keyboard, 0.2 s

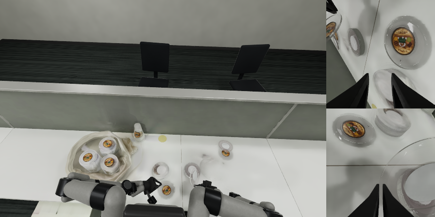R 229 1110 360, -75 53 41, 23 -37 90, 4. L -11 1088 358, 72 64 25, -61 76 -22, 29. Camera 1197, 1 72 69, 100 -2 0

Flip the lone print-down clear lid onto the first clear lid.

R> a17 r4 w9 i3 e2 x4 L> a6 r10 w8 k6 q4 l4
